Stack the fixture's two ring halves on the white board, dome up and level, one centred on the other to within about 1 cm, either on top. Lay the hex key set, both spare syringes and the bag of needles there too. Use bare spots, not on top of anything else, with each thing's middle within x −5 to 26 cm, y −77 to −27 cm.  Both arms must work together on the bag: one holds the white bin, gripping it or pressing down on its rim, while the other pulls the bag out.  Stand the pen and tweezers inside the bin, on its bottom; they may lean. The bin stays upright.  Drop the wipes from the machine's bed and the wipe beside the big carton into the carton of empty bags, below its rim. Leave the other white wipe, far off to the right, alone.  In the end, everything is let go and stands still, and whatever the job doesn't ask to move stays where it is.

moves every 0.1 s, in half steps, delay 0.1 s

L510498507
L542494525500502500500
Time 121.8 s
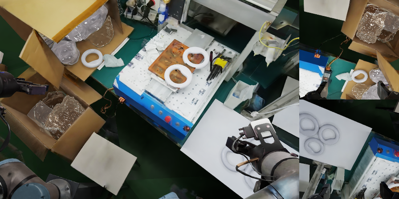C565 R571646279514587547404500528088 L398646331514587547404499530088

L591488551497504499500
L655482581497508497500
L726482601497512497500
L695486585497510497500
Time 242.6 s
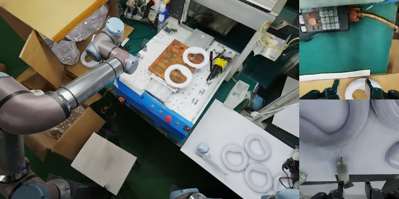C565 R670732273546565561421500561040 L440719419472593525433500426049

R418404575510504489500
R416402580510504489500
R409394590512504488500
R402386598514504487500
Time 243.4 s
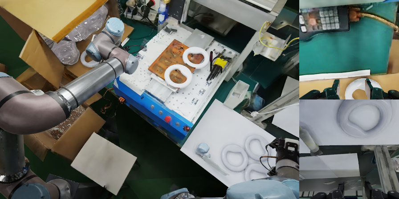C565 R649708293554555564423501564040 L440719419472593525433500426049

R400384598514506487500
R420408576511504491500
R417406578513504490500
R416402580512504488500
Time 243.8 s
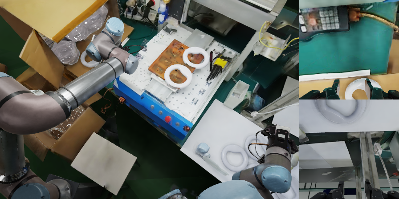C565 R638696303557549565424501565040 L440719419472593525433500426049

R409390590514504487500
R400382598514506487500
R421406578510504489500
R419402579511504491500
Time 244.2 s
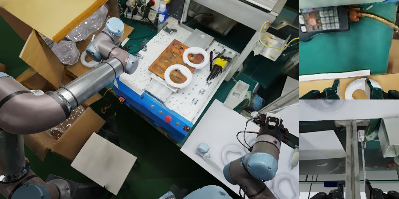C565 R628685314561543567426502567040 L440719419472593525433500426049

R416400582512504488500
R407390591512504488500
R400382598514506487500
R421406578511504491500
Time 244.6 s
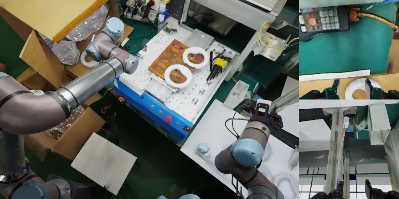C565 R618674324564538567427502568040 L440719419472593525433500426049

R417402579513504490500
R416400580513504490500
R432420564509504491500
R451442547506502495500
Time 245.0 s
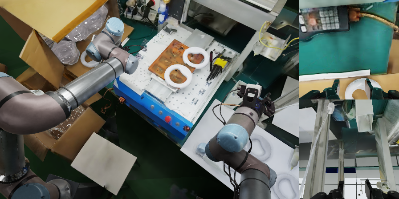C565 R608662334567532568428502570040 L440719419472593525433500426049

R470464527
R484480514
R494488507
R497492503
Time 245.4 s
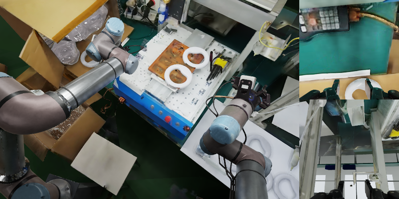C565 R603657338567530568429502570040 L440719419472593525433500426049

R498494501
R498494501
R498494501
R500494500
R500494500
R500494500
R500494500
R500494500
R500494500
R500494500
R500496500
hold
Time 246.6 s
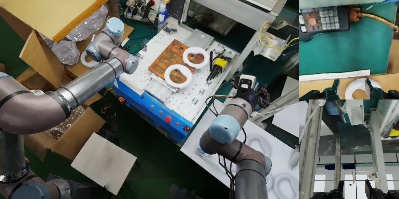C565 R603657338567529568429502570040 L440719419472593525433500426049

hold
hold
R505500522
R518502573504500498500
R532508642505500498500
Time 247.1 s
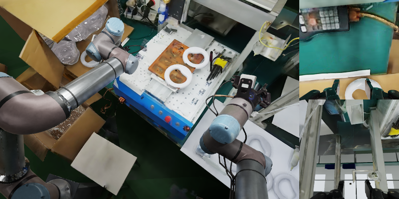C565 R603656339567529568429501570040 L440719419472593525433500426049

R538522700507500497500
R534534724507500497500
R525540700507500497500
R514534643
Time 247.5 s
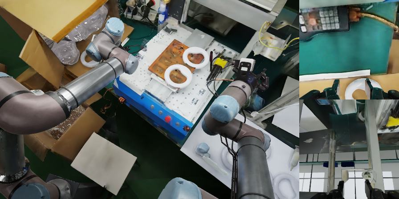C565 R607657356568526569429501570040 L440719419472593525433500426049

R506526590
R502518548
R500512524
R499508512
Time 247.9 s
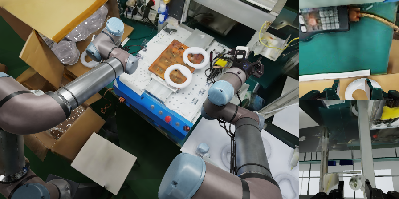C565 R609660373568524569429500570040 L440719419472593525433500426049

R498506505
R499506503
R499504503
hold
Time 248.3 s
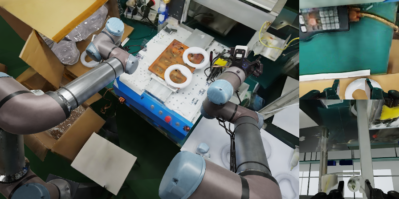C565 R609661374568524569429500570040 L440719419472593525433500426049

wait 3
R506500504
R510500508
R514500511
R517500514
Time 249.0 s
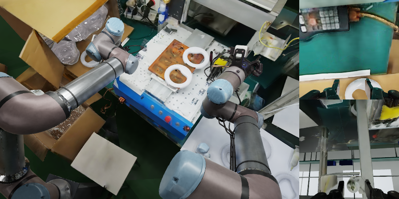C565 R609661374568524569429500570040 L440719419472593525433500426049

R517500514
R516500515
R515500513
R514500511
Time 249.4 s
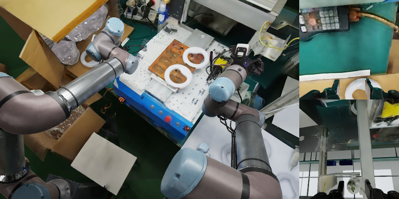C565 R611661376568524569429500570040 L440719419472593525433500426049

R513500509
R511500510
R510500508
R510500508
